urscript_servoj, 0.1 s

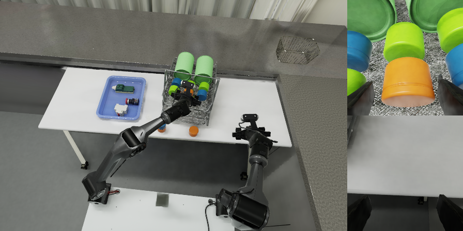R joints -19 67 -48 13 37 -33, 302 -374 202, 63 -11 -77, 3 -99 17, 73. L joints -47 134 -125 41 47 -50, 496 -83 189, 80 -12 -59, -22 -97 -10, 74. Camera -142 -44 1011, 52 3 -85, 9 -100 2
servoj([-0.3397, 1.1702, -0.8318, 0.2264, 0.6387, -0.5760]) # right
rq_move(70) # right
servoj([-0.8133, 2.3400, -2.1876, 0.7237, 0.8275, -0.8751]) # left
rq_move(67) # left

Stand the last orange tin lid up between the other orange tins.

rq_move(67) # right
servoj([-0.8073, 2.3481, -2.2051, 0.7100, 0.8237, -0.8574]) # left
rq_move(66) # left
